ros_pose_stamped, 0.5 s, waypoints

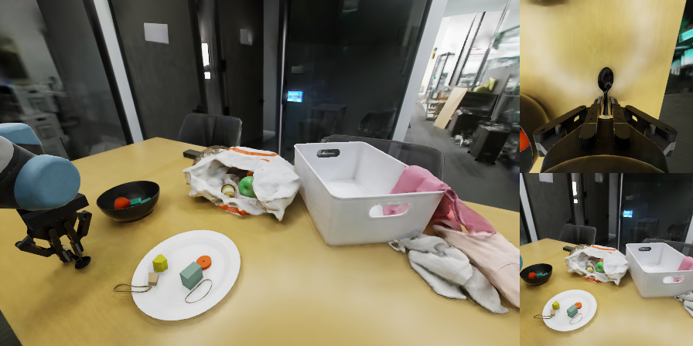R 362 270 22, 0 0 -100, -100 8 0, 16. Camera 199 -287 407, 83 33 -44, 37 -93 -1
pose: {position: {x: 0.3624, y: 0.2702, z: 0.0220}, orientation: {x: 0.677, y: -0.736, z: -0.001, w: 0.003}}
gripper: {position: 0.0162}

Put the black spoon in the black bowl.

pose: {position: {x: 0.3699, y: 0.2713, z: 0.0542}, orientation: {x: 0.681, y: -0.732, z: -0.005, w: -0.001}}
gripper: {position: 0.0002}
